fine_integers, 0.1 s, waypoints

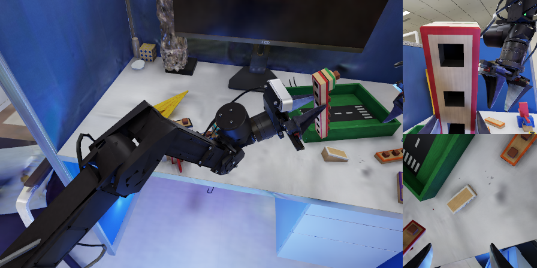R 336 -430 169, 39 15 -91, -63 -67 -38, 53. L 365 -245 215, 15 -88 45, -96 -24 -14, 31. Camera -57 8 536, 71 -2 -71, 0 -100 3
33644,-42952,16934,-25919,10839,-4388,5254,36465,-24481,21480,9039,-8922,16844,3124

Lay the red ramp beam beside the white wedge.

35066,-39673,18768,-24428,11883,-2393,5330,36048,-25742,21345,7767,-9658,18067,0
